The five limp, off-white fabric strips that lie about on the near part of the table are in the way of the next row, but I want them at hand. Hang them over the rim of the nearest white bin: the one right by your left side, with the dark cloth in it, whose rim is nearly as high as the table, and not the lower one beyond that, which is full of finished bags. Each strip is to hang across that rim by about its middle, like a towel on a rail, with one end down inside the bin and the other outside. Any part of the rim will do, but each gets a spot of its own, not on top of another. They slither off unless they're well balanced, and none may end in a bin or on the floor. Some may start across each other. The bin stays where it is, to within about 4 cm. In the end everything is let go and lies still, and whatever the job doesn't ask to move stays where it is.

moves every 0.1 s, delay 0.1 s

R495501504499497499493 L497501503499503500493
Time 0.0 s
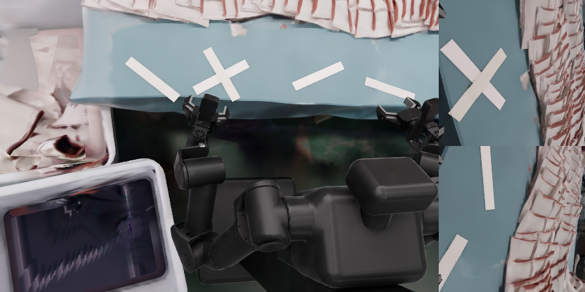C578 R692753330476556580595496531107e693749213 L533758323523558578596498473107e528746205

R490502508497494499492 L494503506498507501493
R479505516494488497486 L485505512496512503488
R471506522492483496490 L481507515493517503492
R464507528490479493487 L474508519491521506488
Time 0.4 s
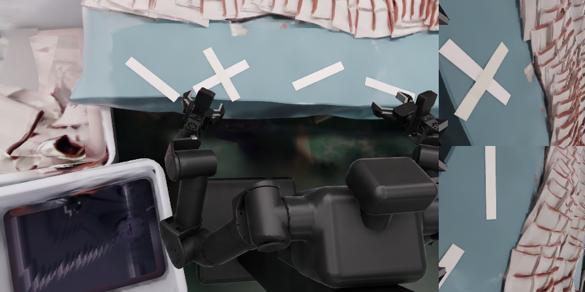C578 R685755334468562572590496543095e701747222 L530760326534562571591498459096e518742210

R462509531489476490491 L471509520490525508492
R463508530490475488487 L470510518490525510488
R468509527491476487491 L470510516491524512492
R473508523492477487486 L471510514492524514488
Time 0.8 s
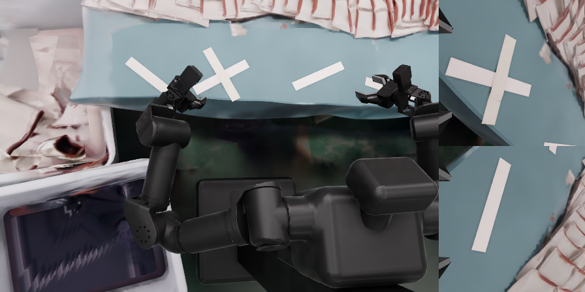C578 R670759345457576548570494572080e717737248 L520763333547575547571500429083e496725225

R477507521493478486490 L471509513492524515491
R480507519494478486487 L473508511493524515488
R483507519495477485491 L472506511495524516492
R486507517496476484492 L474505511497524516489
